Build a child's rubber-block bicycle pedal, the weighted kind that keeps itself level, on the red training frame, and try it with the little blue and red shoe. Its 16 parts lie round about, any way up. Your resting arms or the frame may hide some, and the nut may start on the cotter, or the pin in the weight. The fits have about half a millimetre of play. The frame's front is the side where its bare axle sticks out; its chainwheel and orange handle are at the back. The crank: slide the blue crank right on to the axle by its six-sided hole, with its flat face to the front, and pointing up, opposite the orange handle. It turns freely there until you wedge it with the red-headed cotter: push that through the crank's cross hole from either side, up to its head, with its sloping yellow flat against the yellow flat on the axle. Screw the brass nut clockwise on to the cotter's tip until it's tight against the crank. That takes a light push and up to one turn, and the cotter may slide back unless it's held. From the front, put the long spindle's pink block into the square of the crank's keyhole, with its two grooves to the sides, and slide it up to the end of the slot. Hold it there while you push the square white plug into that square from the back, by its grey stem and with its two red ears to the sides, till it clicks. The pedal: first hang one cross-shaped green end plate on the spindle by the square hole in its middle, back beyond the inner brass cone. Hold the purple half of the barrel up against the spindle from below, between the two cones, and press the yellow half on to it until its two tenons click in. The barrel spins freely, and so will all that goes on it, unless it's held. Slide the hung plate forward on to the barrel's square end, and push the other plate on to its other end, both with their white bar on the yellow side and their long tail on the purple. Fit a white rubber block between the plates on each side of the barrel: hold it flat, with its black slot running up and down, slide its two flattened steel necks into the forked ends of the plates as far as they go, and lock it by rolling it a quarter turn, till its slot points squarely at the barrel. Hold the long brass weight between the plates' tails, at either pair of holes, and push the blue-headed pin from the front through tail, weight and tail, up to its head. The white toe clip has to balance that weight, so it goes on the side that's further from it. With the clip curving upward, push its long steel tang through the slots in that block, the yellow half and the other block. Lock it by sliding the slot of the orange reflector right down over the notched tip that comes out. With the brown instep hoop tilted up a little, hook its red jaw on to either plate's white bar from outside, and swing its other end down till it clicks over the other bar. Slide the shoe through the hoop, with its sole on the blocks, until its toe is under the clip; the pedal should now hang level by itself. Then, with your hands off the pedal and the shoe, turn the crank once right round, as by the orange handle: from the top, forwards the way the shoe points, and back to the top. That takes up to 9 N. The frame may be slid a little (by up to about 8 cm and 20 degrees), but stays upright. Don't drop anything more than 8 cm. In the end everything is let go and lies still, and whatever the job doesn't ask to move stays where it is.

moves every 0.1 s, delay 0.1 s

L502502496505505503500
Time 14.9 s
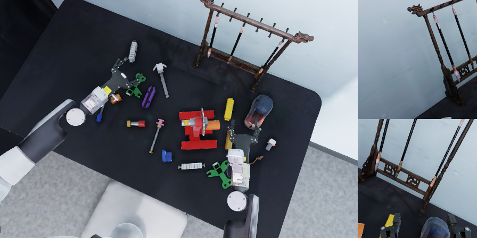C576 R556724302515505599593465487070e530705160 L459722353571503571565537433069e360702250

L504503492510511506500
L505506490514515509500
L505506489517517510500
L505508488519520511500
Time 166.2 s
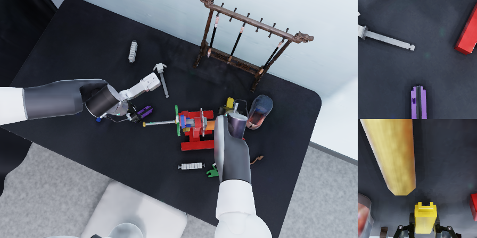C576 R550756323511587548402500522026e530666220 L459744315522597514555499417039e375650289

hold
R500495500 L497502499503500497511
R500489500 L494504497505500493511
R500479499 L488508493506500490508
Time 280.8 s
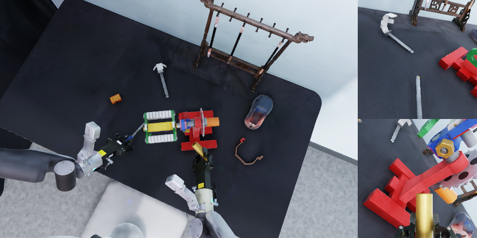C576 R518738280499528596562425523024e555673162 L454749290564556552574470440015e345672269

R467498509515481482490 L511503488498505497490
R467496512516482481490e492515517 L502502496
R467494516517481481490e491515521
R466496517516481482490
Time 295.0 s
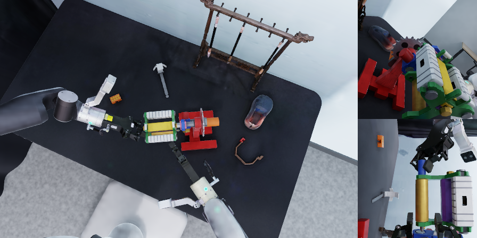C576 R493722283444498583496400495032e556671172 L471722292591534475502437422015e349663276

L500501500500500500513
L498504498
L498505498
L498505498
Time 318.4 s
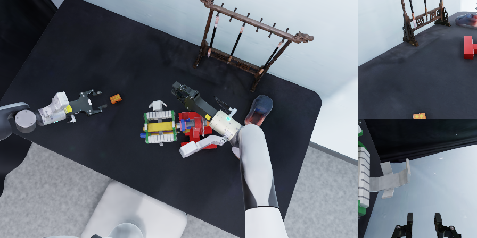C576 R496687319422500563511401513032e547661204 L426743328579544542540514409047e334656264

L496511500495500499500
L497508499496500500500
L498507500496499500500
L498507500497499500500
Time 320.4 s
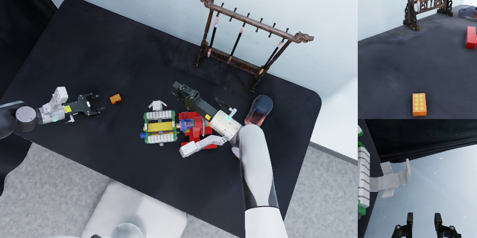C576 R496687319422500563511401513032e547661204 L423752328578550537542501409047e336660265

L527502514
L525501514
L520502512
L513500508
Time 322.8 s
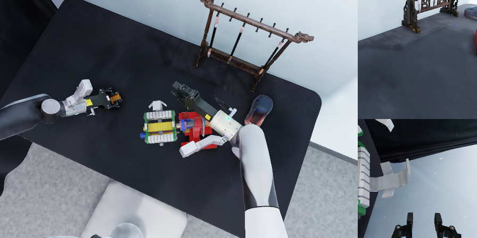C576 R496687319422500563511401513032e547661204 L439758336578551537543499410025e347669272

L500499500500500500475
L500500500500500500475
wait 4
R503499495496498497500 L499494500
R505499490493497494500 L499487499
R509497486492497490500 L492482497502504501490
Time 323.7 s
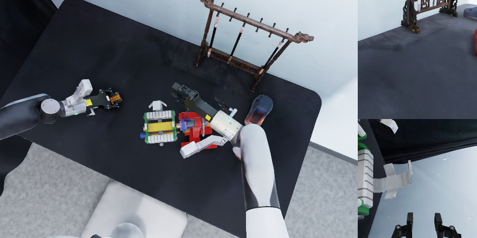C576 R496688318421504561508402517032e548659204 L439756335578551536543499409025e346668271

R510498482491496488500 L486482493503508503490
R512498480490495488500 L474484488505513506490
R512500480489495487500 L468484484507517507490
R512503480489496487500 L459488482510520509490
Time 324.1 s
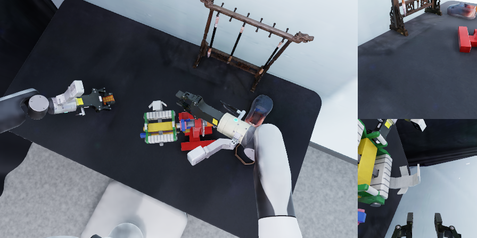C576 R500688311420526554491406532032e551650200 L432749331580553527528507404025e340662269

R511503480489496487500 L454491479512523511490
R511507480489495487500 L453492480514524512490
R511508480490495487500 L454490483517524511490
R511511481489496487500 L458489485519523509490
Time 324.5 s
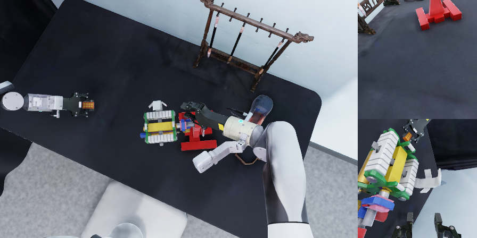C576 R504692302423549542472416546032e552640199 L414746323578562511492527404025e333653264

R510511481489496488500 L460489486520521508490
R507510484491496490500e498495502 L466487488522520506490
R506510487493496491500e499500502 L471485490523520504490
R502505494497498496500 L482481491524517500490
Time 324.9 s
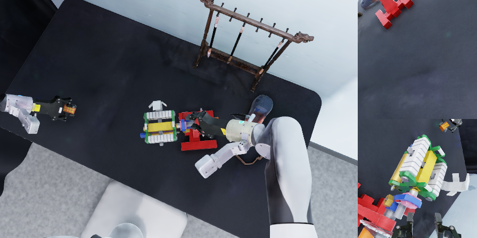C576 R508696295431566530456429555032e551635199 L399741317573568507459552425025e327647257

R501502499 L490479491525516497490
L504478487524513494490
L515477485523510492490
L529476482520507489490
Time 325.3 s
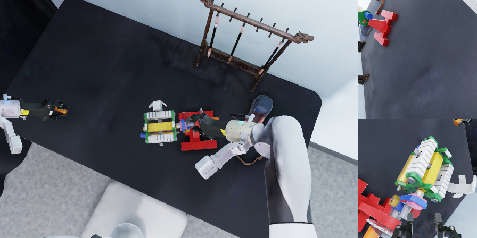C576 R509697294432568528454431556032e551635200 L398732314579559515450577460025e324641250

L537476481517505488490
L544478479513502488490
Re502507499 L547479479511499488490
Re502508498 L550481477508498489490
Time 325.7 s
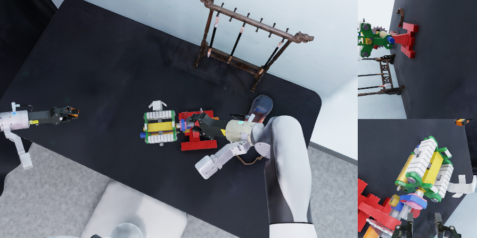C576 R509697294432568528454431556032e551636199 L414721308589540524463592484025e323640248

L552483476506498490490
L553483476505497490490
L552483475505496490490
L553484474504496490490
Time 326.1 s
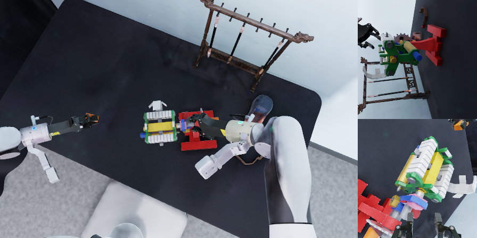C576 R509697294432568528454431556032e552637199 L434713301591523533478597493025e325643252

L553485474503496491490
L553485474502495491490
L553485473502495491490
L554486472502495492490e531549523
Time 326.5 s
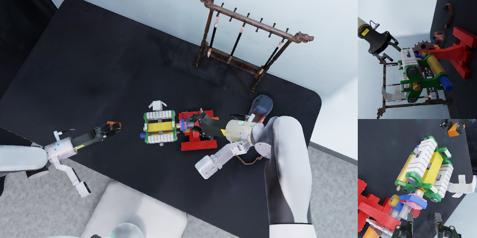C576 R509697294432568528454431556032e552638199 L454706293590510543490600498025e332654261

Re502507499 L555487472501495493490e537555519
Re502508499 L552488473500494493490
L552488473500494493490
L545491477500496495490
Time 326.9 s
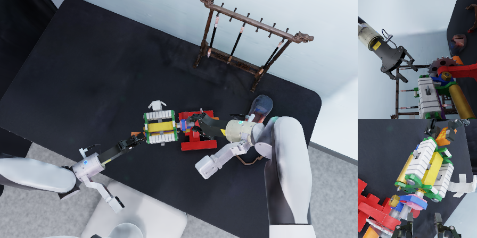C576 R509697294432568528454431556032e552639199 L474700285585499552499600502025e346672269

L540493480500497496490
R496500499 L529496490501497496490
R494501498 L524497495501499496490e523523494
R500500500 L500500500500500500490
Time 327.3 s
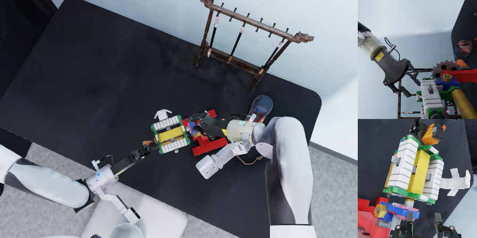C576 R509697294432568528454431556032e552639199 L482699279583497555502600502025e356681271

R500500500 L500500500500500500490
L508496498
L502497500
hold
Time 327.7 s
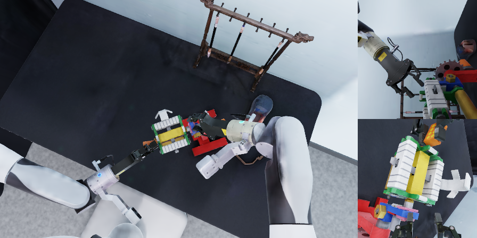C576 R509697294432568528454431556032e552639199 L482698279583496555503600503025e357682271

hold
hold
hold
R503497499 L498500499
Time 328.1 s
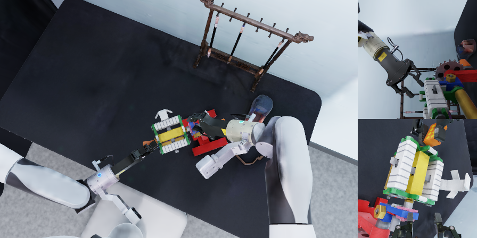C576 R509697294432568528454431556032e552639199 L482698279583496555503600503025e357682271

R507493497 L495500497
R514488496500501499500 L488505496
R521486495499502499500 L483509495
R528494496497505497512 L477518498494500502490
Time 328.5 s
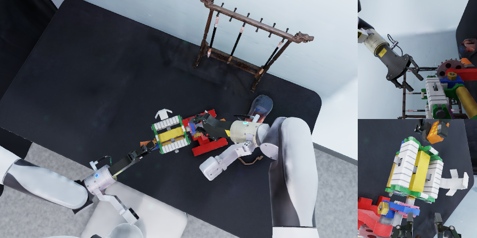C576 R512695292432568527454432557032e553638198 L479698278583495555504600504025e354681270

R533504497494507495512 L474524500490500502490e471494482
R535519497491509492508e501504500 L470533505485498503490e470492480
R536529498490511490500e500507502 L469540506481498503490
R532538496490511491500 L473545506476498502490
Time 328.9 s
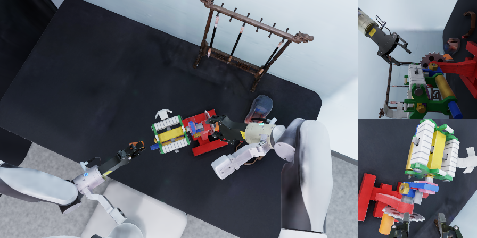C576 R525699291442577527455442568043e553637197 L469708279583506556501599487025e345678265

R533542494490511490500 L476548506472497502490
R529547495490512489500 L482546501470497501490
R525548497491512489500 L487544497469497500490
R518550499492511490500 L493540492469496498490
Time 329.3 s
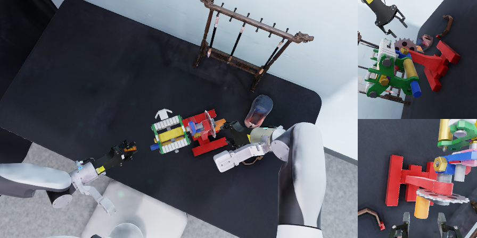C576 R538716289459588524460459582043e552641199 L461726280581529551502586448025e339674261

R514550502493510490500 L497535490469495496490
R507546502494508492500 L503529486469494494490
R502541501496506494500 L506525486470493492490
R500535497498503497500 L508520485471492490490
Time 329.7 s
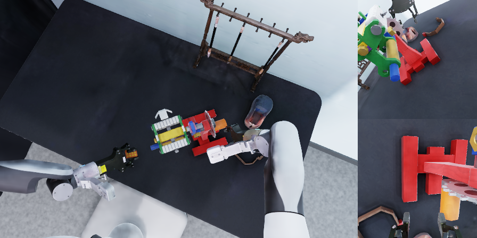C576 R543735290474594520468472590043e550645203 L461739276580544540513554417025e338675260

R498531493 L507518487472491489490
R499525493 L507517489476491490490
R499520494 L505519492479491491490
R500511497 L503520493484493492490
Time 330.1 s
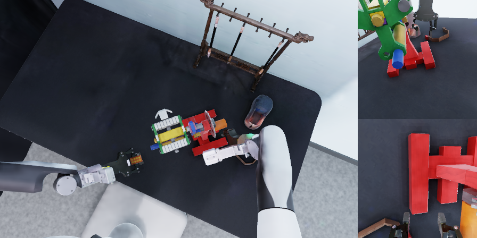C576 R543746288475595519469473591043e549650204 L464746272582545534530517406025e340680258

R501504499 L501522495489495494490e503515488
L500522496493497497490e504514490
L500520496496498499490
L500515497
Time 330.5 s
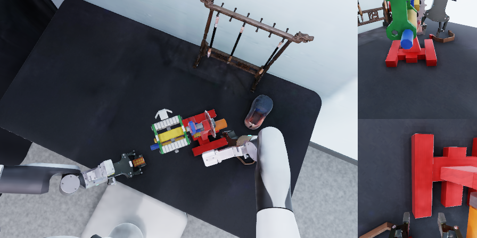C576 R543748287475595519469473591043e549651204 L465753272583543534537502407025e342685254

L500511496
L499507496
L499504496
L499503496
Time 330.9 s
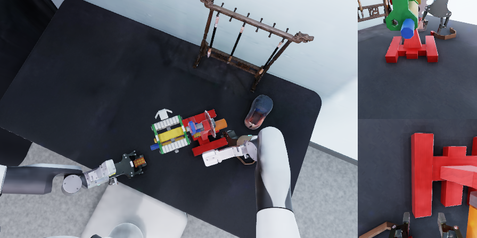C576 R543748288475595519469473591043e549651204 L465756272583543534537501407025e343687254

L499502496
L500502496
L500501498
hold
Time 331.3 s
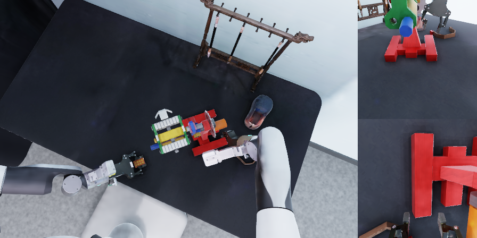C576 R543748288475595519469473591043e549651204 L465757271583544534537501407025e343687254

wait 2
L500501500500500500514
L500501500500500500513
L500500500500500500511
hold
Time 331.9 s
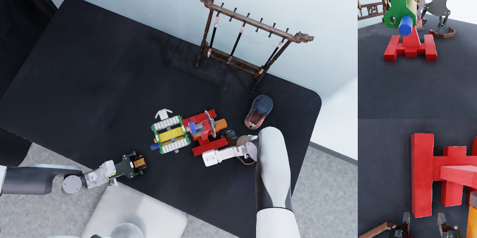C576 R543748288475595519469473591043e549651204 L465757271583544534537501407035e343687254

hold
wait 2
R498508501 L495497497
R496516503 L489494495
R494522502 L482489494
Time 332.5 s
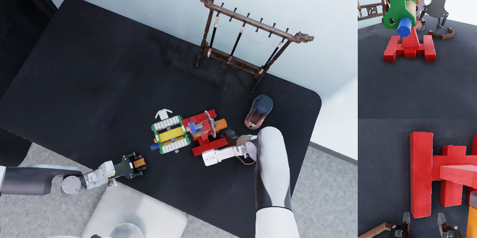C576 R543749288476595520469473591043e548652205 L464756270584544533537500407036e342686254

R494521502 L478485493499500500500
R495515501 L475480495498499499500
R497510500 L473477498497498499500
R498506500 L478480501
